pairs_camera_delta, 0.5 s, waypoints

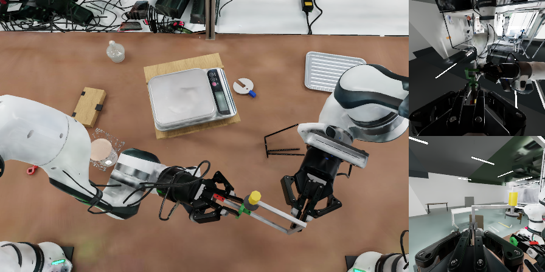R 190 181 591, -47 80 -36, -88 -42 21, 8. L 73 160 660, 77 15 -62, 45 -81 37, 25. Camera 1023, -1 -42 -91

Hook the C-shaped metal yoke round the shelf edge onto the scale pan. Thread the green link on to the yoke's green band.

R: position x=+0 y=+0 z=+1 rotation rx=+0.1 ry=+0.2 rz=+0.0 grip=-8 | L: position x=+11 y=+3 z=+0 rotation rx=-0.1 ry=+0.5 rz=+0.1 grip=-25
